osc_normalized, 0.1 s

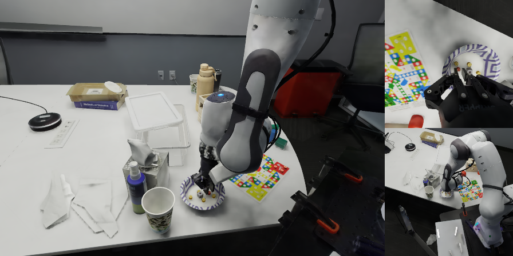R 451 132 26, 0 0 -100, 26 97 0, 19. Camera 167 515 590, 58 -59 -56, -70 -72 4

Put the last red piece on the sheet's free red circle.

[-0.003, 0.000, -0.016, 0.000, 0.000, 0.000, 0.58]
